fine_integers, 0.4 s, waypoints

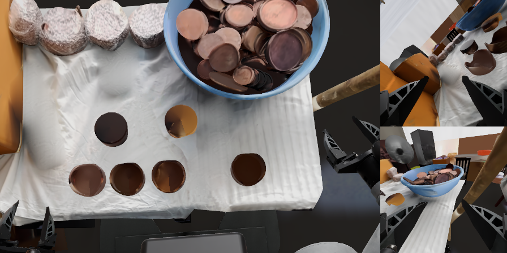R 315 -368 187, 86 30 -40, 30 -95 -8, 82. L 178 375 122, 97 -9 -21, -21 -69 -69, 79. Camera 109 0 1067, 25 -2 -97, -6 -100 0
31545,-36751,18677,-24342,-3108,-15700,8220,17787,37459,12161,-19536,9120,-16455,7900

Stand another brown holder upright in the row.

36777,-29111,17324,-21669,2695,-15711,8220,17794,37466,12181,-19532,9111,-16458,7950
